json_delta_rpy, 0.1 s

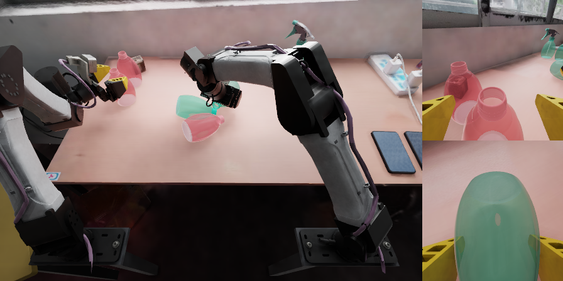R 468 -41 45, 57 -29 -77, -45 -89 0, 74. L 495 320 118, 77 -64 -1, -64 -77 2, 93. Camera -87 -6 545, 59 1 -81, 0 -100 -1

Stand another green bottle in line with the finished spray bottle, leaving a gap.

{"right": {"position": {"x": 0.5, "y": -3.9, "z": 11.0}, "rotation": {"roll": 1.5, "pitch": 1.4, "yaw": -1.0}, "grip": 0.73}, "left": {"position": {"x": 0.2, "y": -0.6, "z": 9.5}, "rotation": {"roll": 0.9, "pitch": 0.6, "yaw": 0.0}}}
